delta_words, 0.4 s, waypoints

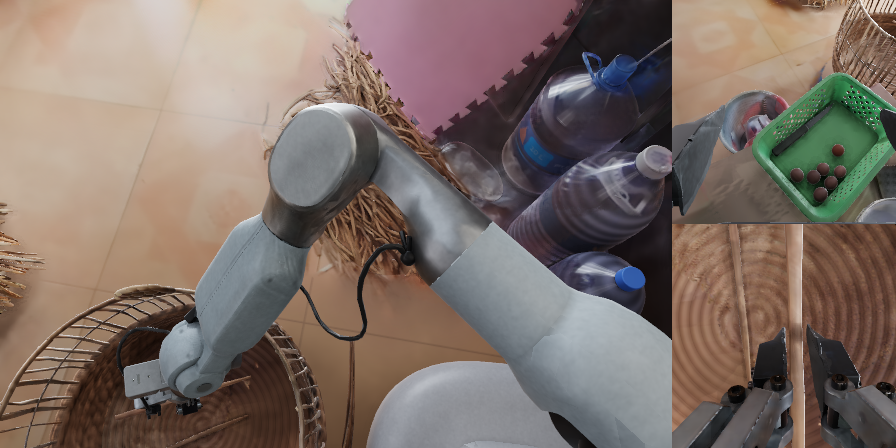R -301 891 -18, -36 91 -20, -30 9 95, 13. L -143 466 -758, -66 59 46, 58 1 81, 92. Camera 1189, 0 93 36, 100 0 0

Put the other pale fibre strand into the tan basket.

R left 4 down 80 near 21 tipaway 3 ccw 3 tipright 5 close 13
